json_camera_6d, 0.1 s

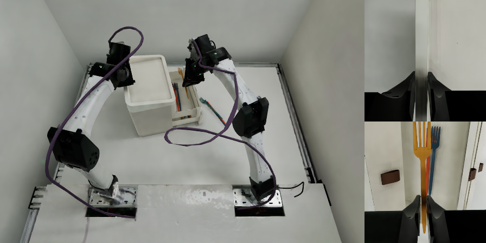R 16 -173 960, -49 10 87, 87 1 49, 6. L -240 -170 890, -18 -25 95, 97 -21 13, 15. Camera 950, 0 -50 -87
{"right": {"position": [0.016, -0.173, 0.960], "rotation": [-0.043, -0.995, 0.088, 0.873, 0.006, 0.488], "gripper": 0.006}, "left": {"position": [-0.240, -0.170, 0.890], "rotation": [-0.172, -0.944, -0.280, 0.968, -0.214, 0.128], "gripper": 0.015}}

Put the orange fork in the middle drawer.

{"right": {"position": [-0.008, -0.155, 0.995], "rotation": [-0.018, -0.995, 0.094, 0.880, 0.029, 0.474], "gripper": 0.000}, "left": {"position": [-0.240, -0.167, 0.896], "rotation": [-0.174, -0.951, -0.257, 0.968, -0.213, 0.131], "gripper": 0.000}}
